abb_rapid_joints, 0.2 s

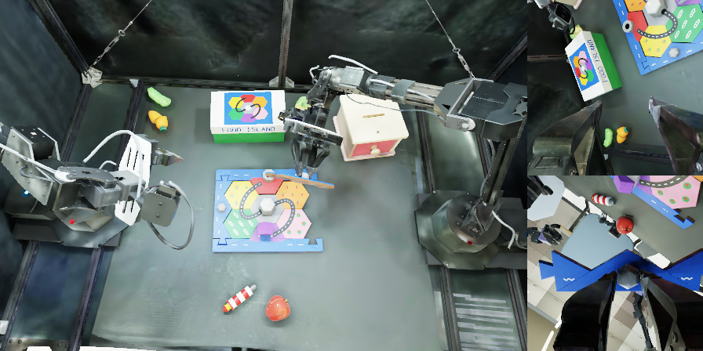R joints -36 22 3 55 92 16, 67 -63 169, -83 23 -50, 13 -80 -58, 22. L joints -32 -30 29 41 82 -10, 0 199 280, 47 -48 -74, -73 26 -63, 47. Camera -271 19 890, 41 1 -91, 5 -100 1
T_ROB_R: MoveAbsJ [-36.0,22.4,3.5,54.8,92.0,15.9], vmax, fine, tool0;
T_ROB_R: g_MoveTo 21.7;
T_ROB_L: MoveAbsJ [-32.2,-30.5,29.0,40.7,81.7,-9.8], vmax, fine, tool0;
T_ROB_L: g_MoveTo 46.7;

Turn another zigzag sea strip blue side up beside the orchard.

T_ROB_R: MoveAbsJ [-33.8,22.8,2.2,49.3,91.8,11.6], vmax, fine, tool0;
T_ROB_R: g_MoveTo 0.0;
T_ROB_L: g_MoveTo 48.0;
